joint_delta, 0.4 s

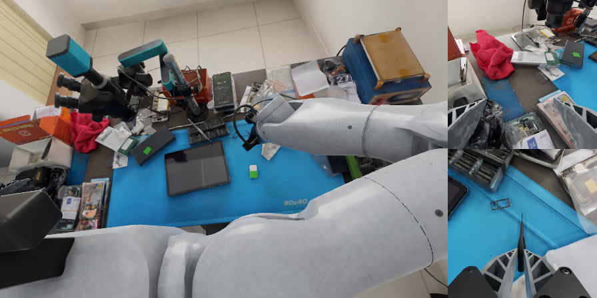R joints 9 -17 -47 -117 85 31 -11, 346 -235 39, 30 22 -93, 59 -81 0, 6. L joints 29 27 17 -91 -72 -20 -46, 250 500 148, 70 -40 -59, -49 -87 1, 83. Camera 41 -209 709, 39 12 -91, -10 -98 -17

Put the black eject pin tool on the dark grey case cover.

R503502501497500501502494
